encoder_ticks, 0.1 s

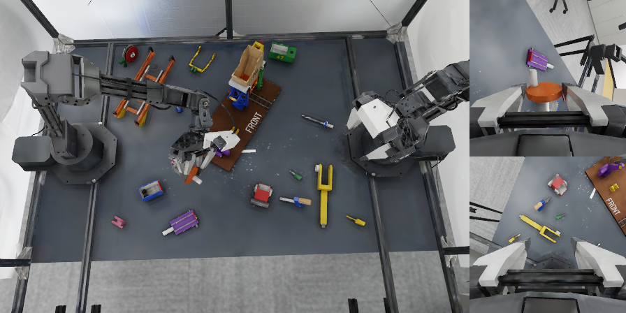R joints 25 -48 33 -1 74 2, -85 -283 300, -21 45 -87, 91 42 0, 62. L joints 8 17 17 -46 85 63, -100 116 130, -78 18 -60, -44 52 73, 55. Camera -319 -13 968, 30 1 -95, -2 -100 -1
2329,1505,2425,2033,2890,2076,62,2142,2242,2241,1524,3015,2770,55

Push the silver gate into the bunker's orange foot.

2329,1505,2425,2033,2890,2076,62,2198,2218,2270,1469,3057,2717,15
